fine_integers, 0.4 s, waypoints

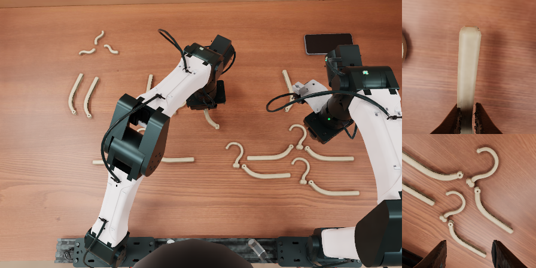R 269 -245 170, 0 0 -100, 57 -82 0, 38. L 390 23 39, -1 0 -100, 8 -100 0, 11. Camera 13 11 930, 31 3 -95, 0 -100 -3
26932,-24537,17001,-29937,-9432,43,3810,38992,2264,3861,-31363,-1318,170,1096

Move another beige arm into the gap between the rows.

26932,-24537,17001,-29937,-9432,43,3912,39218,1342,3305,-31370,-2509,127,0
